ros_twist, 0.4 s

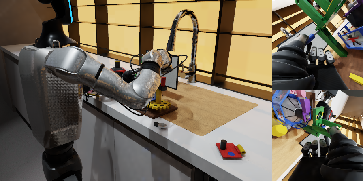R 387 -26 180, -5 94 -34, -100 -2 7, 17, tips -5 -80 140, -4 -113 142, 3 -82 91, 19 -84 92, 32 -91 85. L 424 56 133, 46 -58 67, 83 1 -56, 13, tips -1 89 135, -1 117 138, 6 89 85, 19 95 84, 32 100 78. Camera -221 -670 378, 60 73 -33, 77 -64 0

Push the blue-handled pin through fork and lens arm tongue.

right_twist: {linear: {x: 0.000, y: 0.000, z: 0.000}, angular: {x: 0.00, y: 0.00, z: 0.00}}
right_gripper: {position: 0.000}
right_thumb: {thumb_x: 0.000, thumb_y: 0.000, thumb_z: 0.000}
right_index: {index_x: 0.000, index_y: 0.000, index_z: 0.000}
right_middle: {middle_x: 0.000, middle_y: 0.000, middle_z: 0.000}
right_ring: {ring_x: 0.000, ring_y: 0.000, ring_z: 0.000}
right_little: {little_x: 0.000, little_y: 0.000, little_z: 0.000}
left_twist: {linear: {x: -0.002, y: -0.017, z: 0.001}, angular: {x: 0.00, y: 0.00, z: 0.00}}
left_gripper: {position: 0.000}
left_thumb: {thumb_x: 0.000, thumb_y: 0.000, thumb_z: 0.000}
left_index: {index_x: 0.000, index_y: 0.000, index_z: 0.000}
left_middle: {middle_x: 0.000, middle_y: 0.000, middle_z: 0.000}
left_ring: {ring_x: 0.000, ring_y: 0.000, ring_z: 0.000}
left_little: {little_x: 0.000, little_y: 0.000, little_z: 0.000}
